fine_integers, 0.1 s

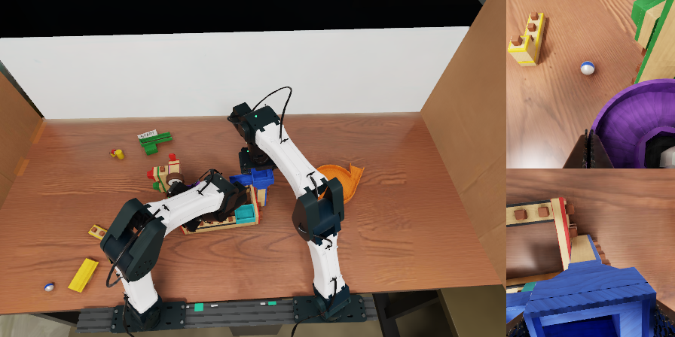R 365 -77 200, 14 -10 -99, 8 -99 11, 65. L 262 172 141, 32 72 -61, 88 -47 -9, 4. Camera -150 -30 964, 56 -2 -83, -4 -100 0
36483,-7659,20042,30303,1390,1996,6544,26242,17216,14124,-21144,-12077,-9619,386

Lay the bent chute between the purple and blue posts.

36780,-7652,18597,30201,1306,1447,2403,25797,17528,12928,-20976,-12087,-9396,0
